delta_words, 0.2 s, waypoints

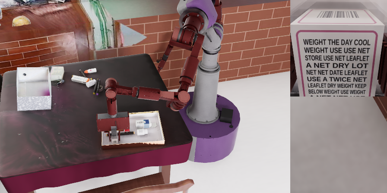R 123 1715 2623, -33 94 10, 28 -1 96, 92. L -159 1322 1365, 1 100 1, -99 1 -11, 40. Base. Head 43 48. Camera 1344, 0 61 79, 100 0 0

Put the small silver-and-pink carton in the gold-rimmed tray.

R right 0 L right 1 up 3 near 1 ccw 1 open 5 B500500500 E499501
